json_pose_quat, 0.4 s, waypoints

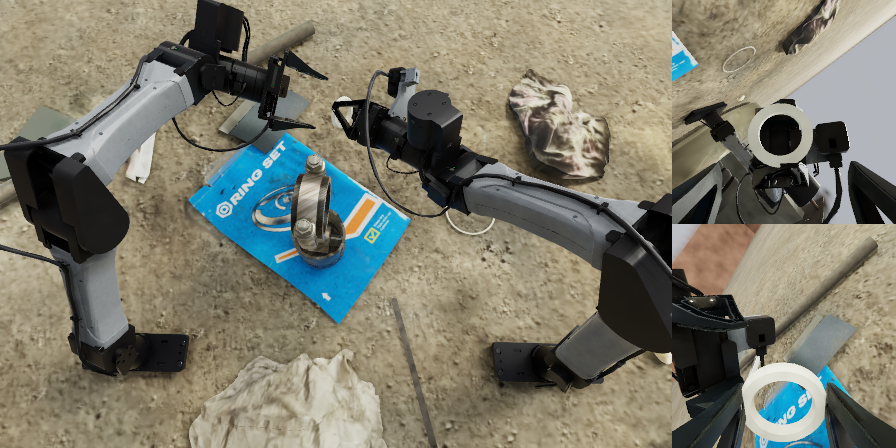R 429 -9 205, 64 73 -25, 34 -56 -75, 53. L 438 52 216, -11 -95 -30, 77 -27 58, 82. Camera 54 -4 717, 30 2 -95, 2 -100 -2
{"right": {"position": [0.429, -0.009, 0.205], "rotation": [0.468, -0.790, 0.016, -0.396], "gripper": 0.053}, "left": {"position": [0.438, 0.052, 0.216], "rotation": [0.514, 0.743, 0.314, -0.291], "gripper": 0.082}}

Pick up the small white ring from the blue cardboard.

{"right": {"gripper": 0.012}, "left": {"position": [0.433, 0.025, 0.208], "rotation": [0.512, 0.742, 0.320, -0.292], "gripper": 0.081}}
